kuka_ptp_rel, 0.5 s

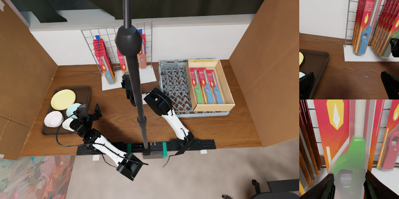R joints 48 137 83 55 38 -1, 495 125 154, 99 16 1, 16 -99 0, 36. L joints 53 20 8 -1 50 2, 223 337 200, 99 6 -13, 7 -99 12, 91. Camera -186 -19 976, 49 -1 -87, -4 -100 -1

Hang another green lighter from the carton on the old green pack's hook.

R: PTP_REL {A1 0.00, A2 0.12, A3 0.04, A4 -0.23, A5 0.03, A6 0.16}
R: GRIP(50.4)
